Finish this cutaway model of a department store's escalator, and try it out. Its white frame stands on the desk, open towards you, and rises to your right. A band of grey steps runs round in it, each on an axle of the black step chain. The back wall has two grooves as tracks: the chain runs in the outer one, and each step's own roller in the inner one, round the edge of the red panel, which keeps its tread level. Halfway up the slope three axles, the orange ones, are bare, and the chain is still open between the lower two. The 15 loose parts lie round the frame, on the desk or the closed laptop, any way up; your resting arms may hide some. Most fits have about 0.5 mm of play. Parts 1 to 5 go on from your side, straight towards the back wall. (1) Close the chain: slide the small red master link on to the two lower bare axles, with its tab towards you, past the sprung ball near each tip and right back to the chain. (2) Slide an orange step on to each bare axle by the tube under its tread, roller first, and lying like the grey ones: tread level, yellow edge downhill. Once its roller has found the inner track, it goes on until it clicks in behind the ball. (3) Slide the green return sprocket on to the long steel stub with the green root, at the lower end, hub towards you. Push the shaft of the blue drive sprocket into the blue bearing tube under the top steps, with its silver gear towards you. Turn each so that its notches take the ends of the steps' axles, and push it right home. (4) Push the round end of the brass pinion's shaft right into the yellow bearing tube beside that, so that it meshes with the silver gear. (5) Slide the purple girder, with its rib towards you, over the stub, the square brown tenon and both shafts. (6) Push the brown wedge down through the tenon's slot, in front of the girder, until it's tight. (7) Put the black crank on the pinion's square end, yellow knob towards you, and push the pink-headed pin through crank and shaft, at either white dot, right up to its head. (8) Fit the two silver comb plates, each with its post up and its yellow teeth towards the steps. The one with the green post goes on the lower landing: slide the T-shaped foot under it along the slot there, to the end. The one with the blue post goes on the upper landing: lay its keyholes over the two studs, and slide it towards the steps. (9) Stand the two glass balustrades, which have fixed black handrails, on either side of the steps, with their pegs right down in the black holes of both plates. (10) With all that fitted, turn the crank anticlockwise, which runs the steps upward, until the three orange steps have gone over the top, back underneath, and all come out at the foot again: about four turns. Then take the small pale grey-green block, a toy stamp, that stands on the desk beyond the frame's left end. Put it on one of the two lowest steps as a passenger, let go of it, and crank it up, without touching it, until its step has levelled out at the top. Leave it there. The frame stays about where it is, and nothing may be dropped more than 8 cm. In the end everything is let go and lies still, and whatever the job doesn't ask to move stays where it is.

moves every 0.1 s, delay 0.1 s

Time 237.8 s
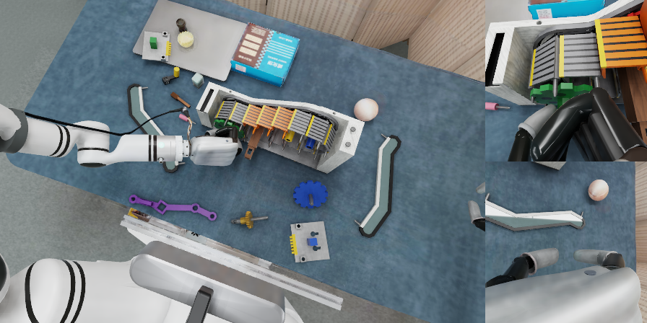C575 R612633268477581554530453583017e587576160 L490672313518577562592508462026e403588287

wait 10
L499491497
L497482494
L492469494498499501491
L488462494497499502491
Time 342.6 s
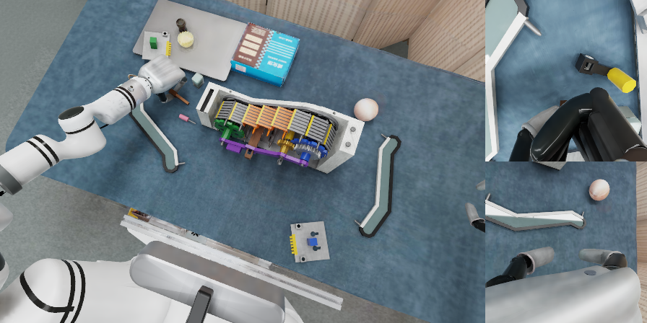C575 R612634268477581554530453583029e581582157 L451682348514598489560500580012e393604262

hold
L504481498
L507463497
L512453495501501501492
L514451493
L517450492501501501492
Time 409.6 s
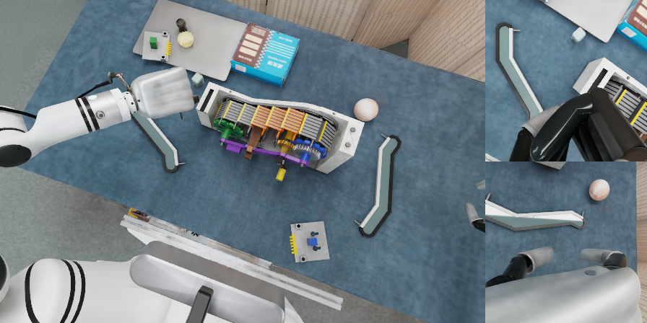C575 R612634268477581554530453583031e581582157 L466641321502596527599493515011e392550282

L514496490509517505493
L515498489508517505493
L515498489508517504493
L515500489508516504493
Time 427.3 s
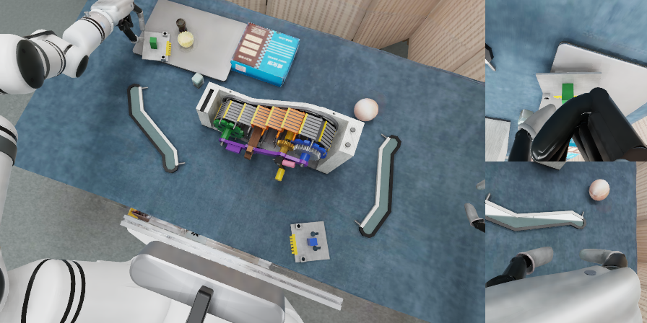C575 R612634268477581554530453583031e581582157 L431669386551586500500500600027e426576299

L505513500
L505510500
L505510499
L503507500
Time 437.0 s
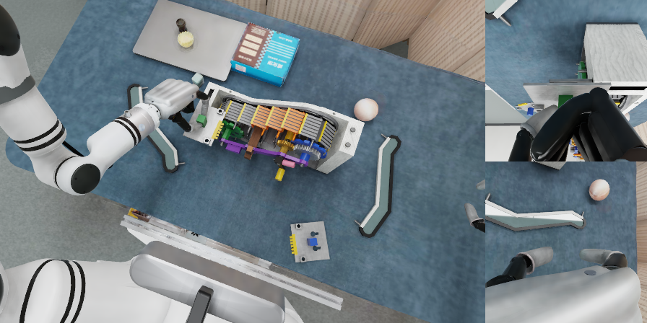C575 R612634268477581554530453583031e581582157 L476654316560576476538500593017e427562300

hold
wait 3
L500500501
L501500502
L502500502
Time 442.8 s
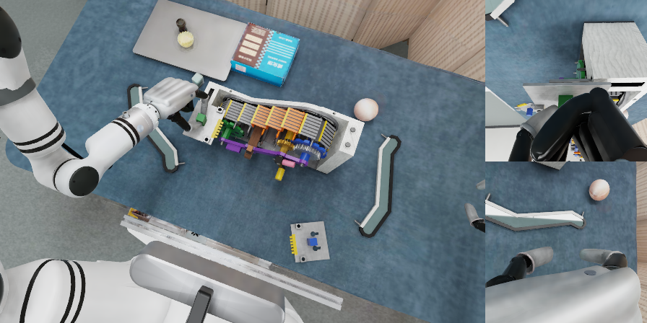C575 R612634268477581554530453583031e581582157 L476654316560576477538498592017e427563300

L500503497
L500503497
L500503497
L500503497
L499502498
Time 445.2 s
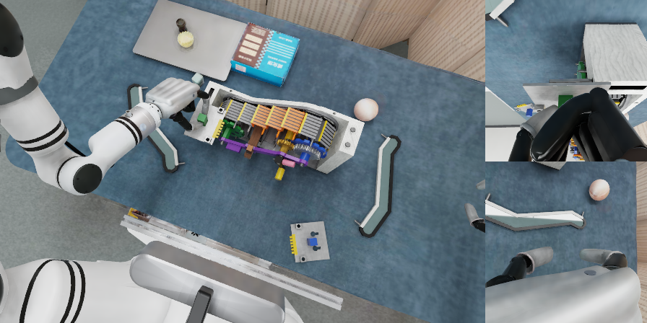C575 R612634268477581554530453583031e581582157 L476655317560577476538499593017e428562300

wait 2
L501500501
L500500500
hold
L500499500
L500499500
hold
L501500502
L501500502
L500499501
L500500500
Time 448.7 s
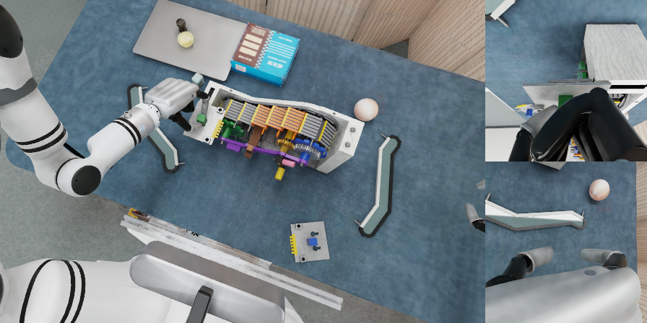C575 R612634268477581554530453583032e581582157 L476654316560577477538499593017e427562300

L497500499
L498500499
hold
hold
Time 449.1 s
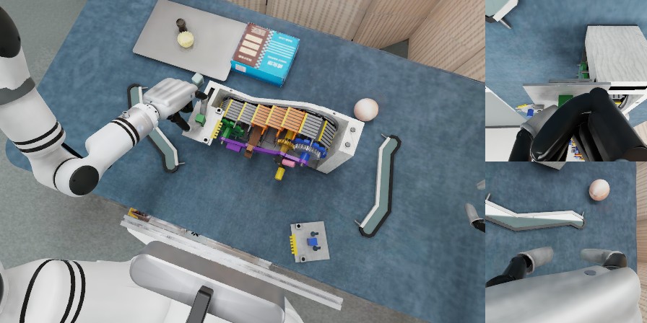C575 R612634268477581554530453583032e581582157 L475654316560577476538499592017e427562300

L499501500
L500501501
L501500502
L501500504
L501500504
L501500504
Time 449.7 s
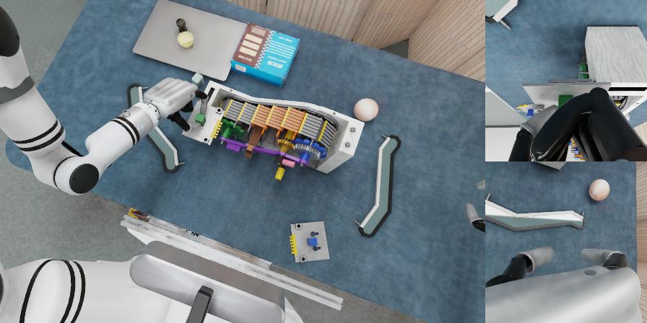C575 R612634268477581554530453583032e581582157 L475655317559577476538500592017e427562300

L502500503
L502500503
L501500503
L500500500
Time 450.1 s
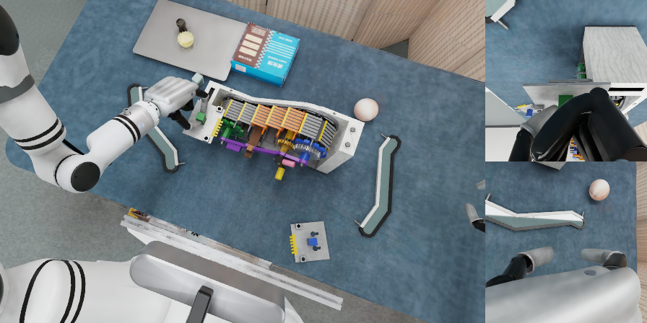C575 R612634268477581554530453583032e581582157 L476655317560577476538500593017e427561300

hold
hold
hold
L501500501
L501500502
L501500502
L501500502
L500500500
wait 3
L499500499
L499500497
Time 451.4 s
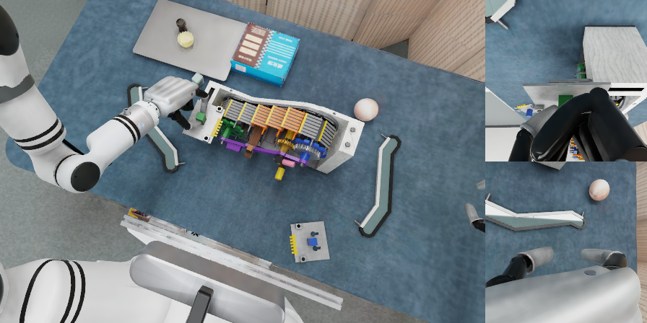C575 R612634268477581554530453583032e581582157 L476654317560577476538499593017e427561300

L499500496
L498501495
L499501496
L501502496
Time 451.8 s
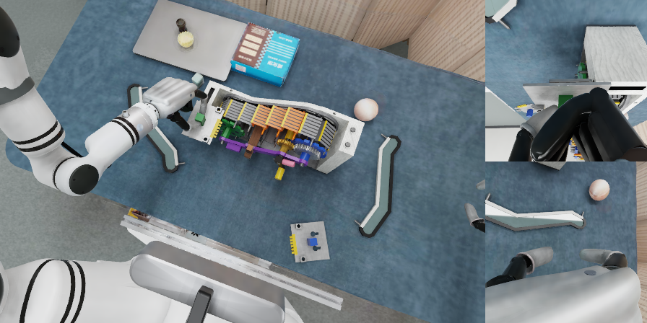C575 R612634268477581554530453583032e581582157 L475654317560577477538499593017e427562300

L502502497
L501501498
hold
hold
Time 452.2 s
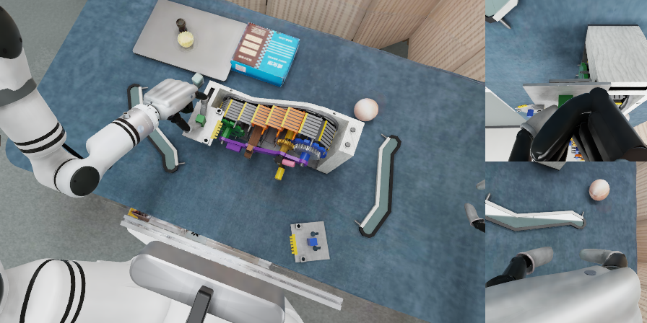C575 R612634268477581554530453583032e581582157 L476655316560577476538499593017e427563300

L501500500
L501500501
L501501502
L501501503
L501501503
L501500502
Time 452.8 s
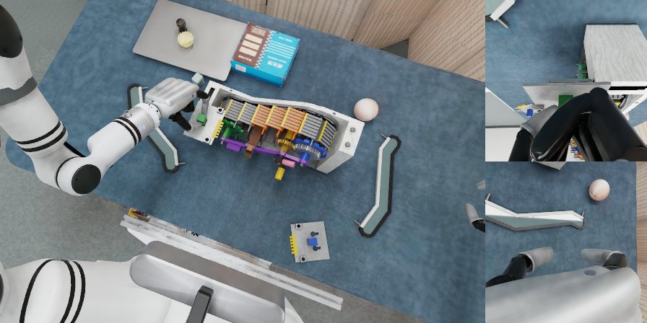C575 R612634268477581554530453583032e581582157 L476655317560577476538499592017e427562300

L500500502
L500501503
L500501503
L500501502
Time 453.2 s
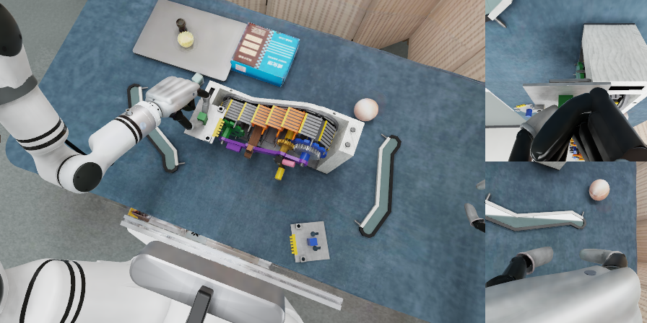C575 R612634268477581554530453583032e581582157 L477655318560577476538499592017e427562300

hold
hold
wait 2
L500500502
L501499503
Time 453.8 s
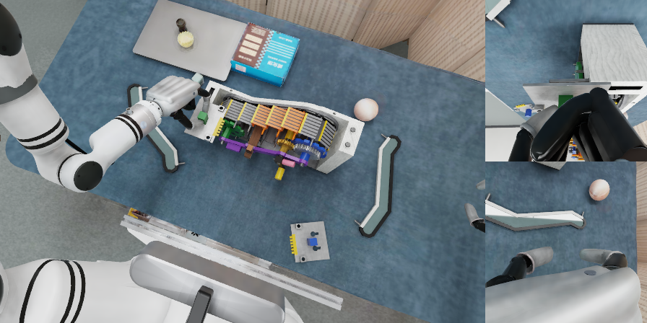C575 R612634268477581554530453583032e581582157 L477655318560577476538499592017e428561300

L502499505
L503499507
L500500500
L500500500
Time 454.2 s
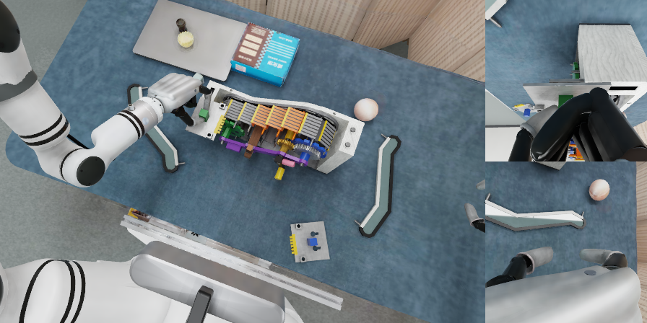C575 R612634268477581554530453583032e581582157 L477655319559577476538500592018e428560300

hold
hold
hold
L501499501
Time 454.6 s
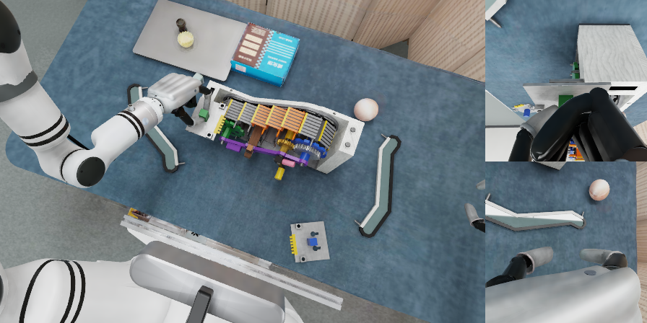C575 R612634268477581554530453583032e581582157 L477655320559577476538500592018e428560300

L501499502
L501499502
hold
hold
hold
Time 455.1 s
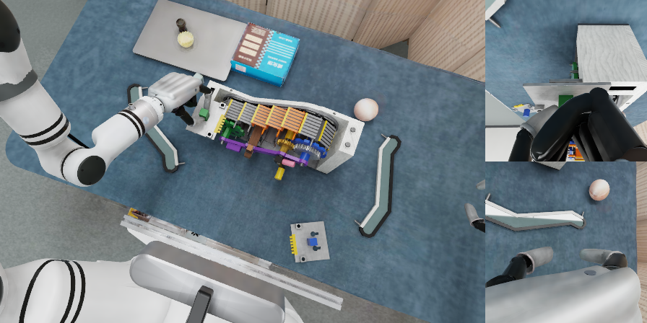C575 R612634268477581554530453583032e581582157 L477655320559577476538500592018e428560300

L501499502
L501499502
L501499503
L502499503
L502499504
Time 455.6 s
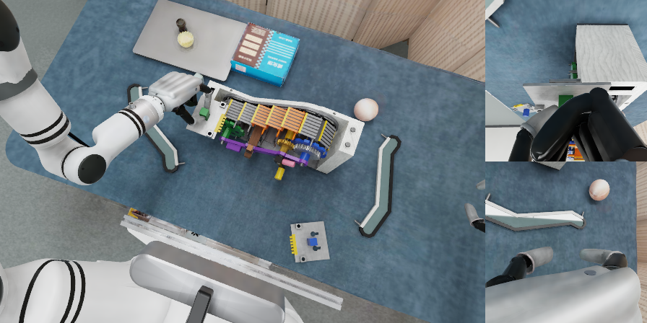C575 R612634268477581554530453583032e581582157 L478655321559577476538500592018e429559300

L502499505
L503499506
L504499508
L500500500
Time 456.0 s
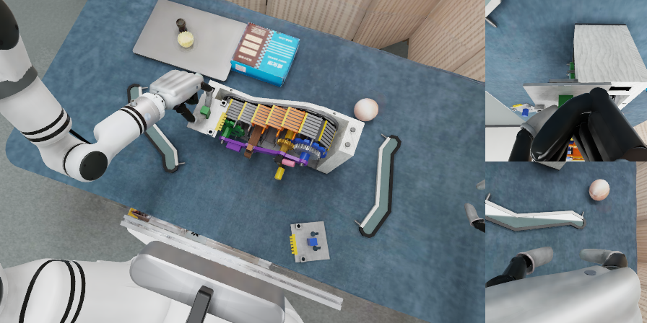C575 R612634268477581554530453583032e581582157 L478655322559577475538500592018e429559300

L500500500500500500490
hold
hold
hold
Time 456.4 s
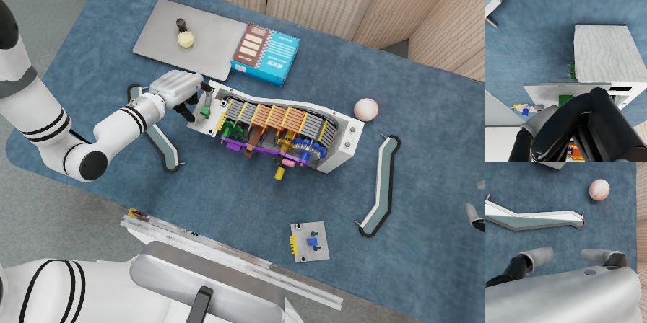C575 R612634268477581554530453583032e581582157 L478655321559577475538500592018e429559300

L500500501
L501499502501500499490
hold
hold
hold
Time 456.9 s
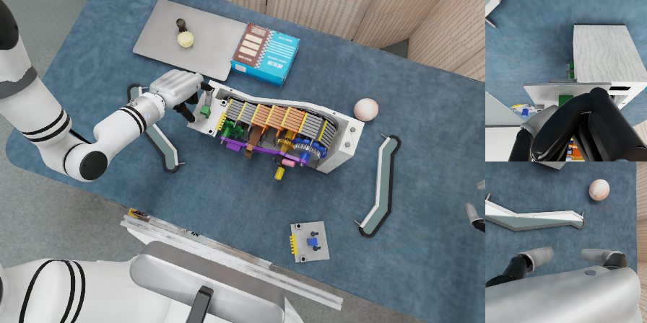C575 R612634268477581554530453583032e581582157 L478655322559577476538500592018e429559300

hold
L500500500
L500501499
hold
hold
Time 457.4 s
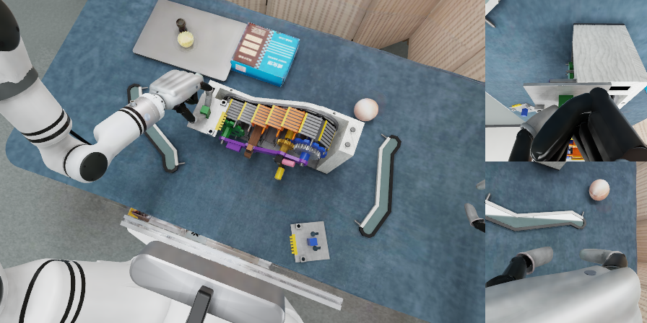C575 R612634268477581554530453583032e581582157 L478655322560576476538499593018e429559300

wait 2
L501500501
L501500502
L500500500
hold
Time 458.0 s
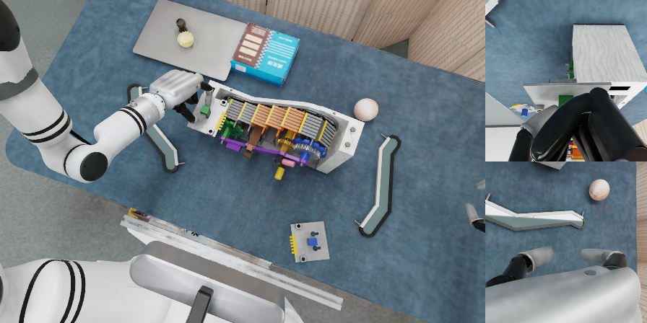C575 R612634268477581554530453583032e581582157 L478655322560576476538499593018e429560300

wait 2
L501500501
L501500502
L501500502
L501500502
L500500500
hold
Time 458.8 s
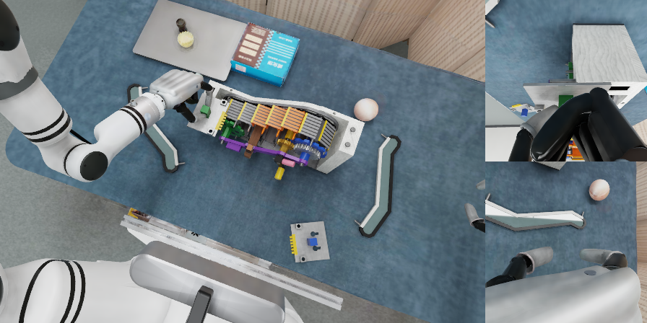C575 R612634268477581554530453583032e581582157 L478655322560577476538499592018e429560300

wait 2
L499500498
L498500496
L498499496501500499490
L499499497502500499490
hold
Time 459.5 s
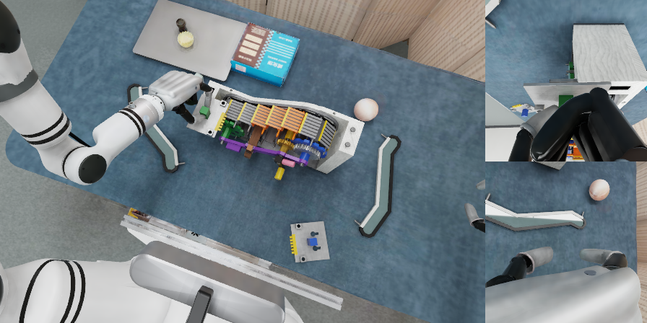C575 R612634268477581554530453583032e581582157 L478655321560577477538498592018e428561300

hold
hold
hold
L501499501
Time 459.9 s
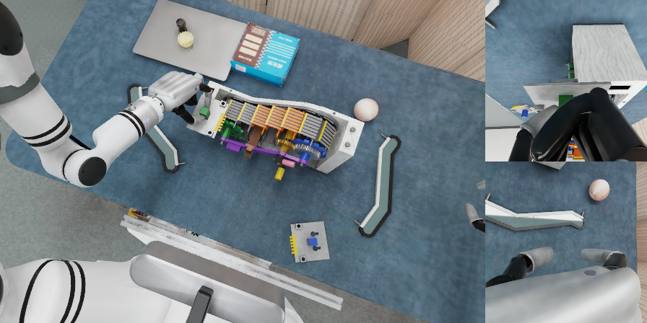C575 R612634268477581554530453583032e581582157 L478655321560577477538497592018e428561300

L501499502
L502499503
L502499504
L502499504
L502499504
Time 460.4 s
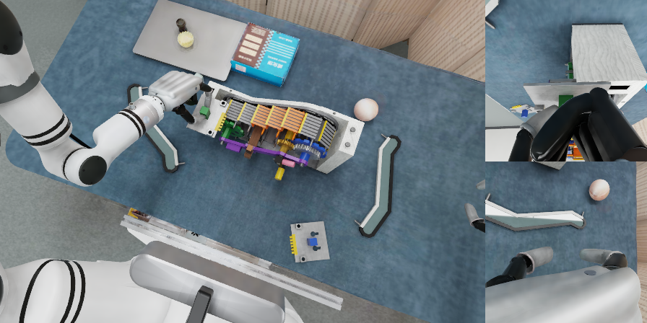C575 R612634268477581554530453583032e581582157 L478655321560577477538498592018e428561300

L502499505
L503499505
L503499505
L503499506
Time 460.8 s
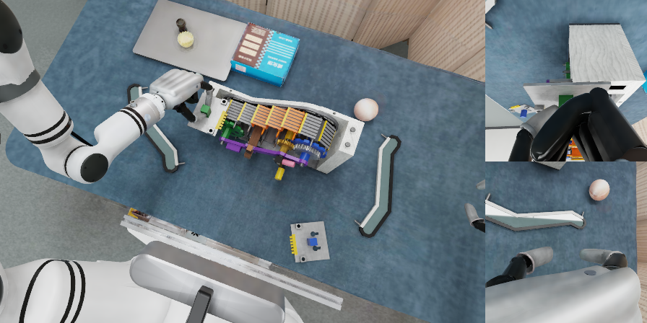C575 R612634268477581554530453583032e581582157 L478655323560577477538497592018e429560300

L504499507
L504500508
L500500500
L500500500
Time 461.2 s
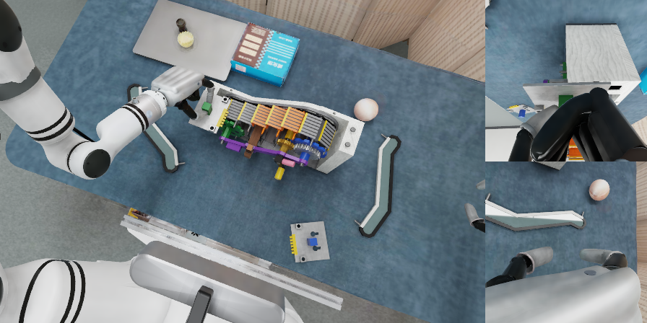C575 R612634268477581554530453583032e581582157 L479655324560577477538497592018e429560300

hold
hold
hold
L501500502
L502500502
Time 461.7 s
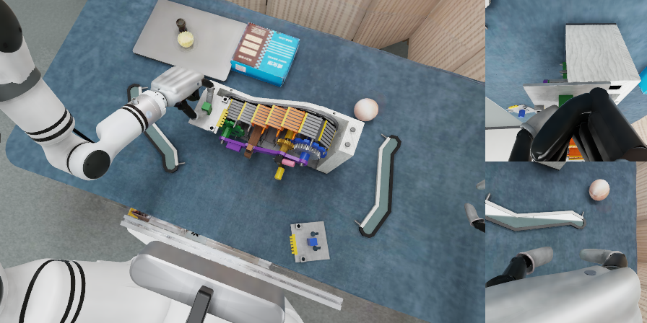C575 R612634268477581554530453583032e581582157 L479654324560577478538497592018e429560300

hold
hold
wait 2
L500499501
hold
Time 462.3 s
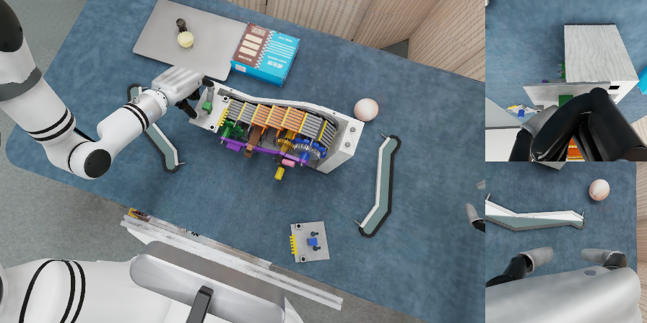C575 R612634268477581554530453583032e581582157 L479654324560577478538497592018e429560300

hold
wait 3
L500499501
L500499502
L501499503
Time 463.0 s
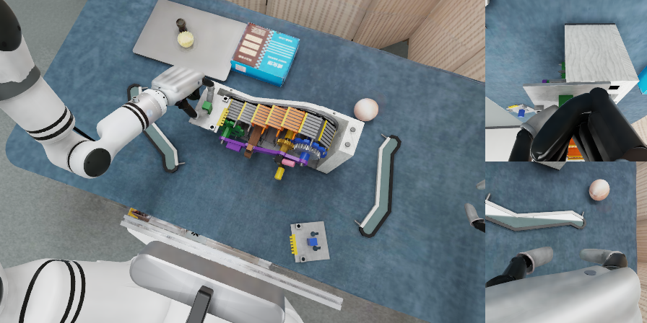C575 R612634268477581554530453583032e581582157 L479654324560576477538498592018e429559300

L501499504
L502499505
L502499505
L502499506
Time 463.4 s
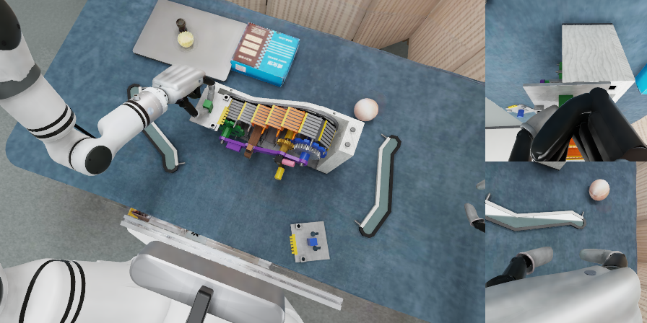C575 R612634268477581554530453583032e581582157 L480654326560577477538498592018e429559300

L503499508
L500500500
L500500500
hold
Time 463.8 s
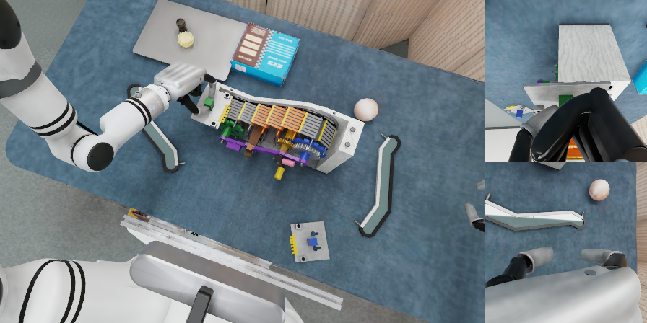C575 R612634268477581554530453583032e581582157 L480654327560577477538497592018e430559300

hold
L500500502
L501499503
L501499502
hold
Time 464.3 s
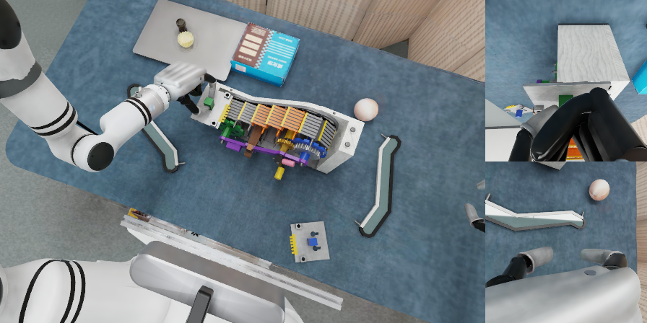C575 R612634268477581554530453583032e581582157 L480654327560577477538498592018e430559300

hold
hold
hold
L500500501
L499501500
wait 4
L500500501
L500500502
L501500503
L500500500
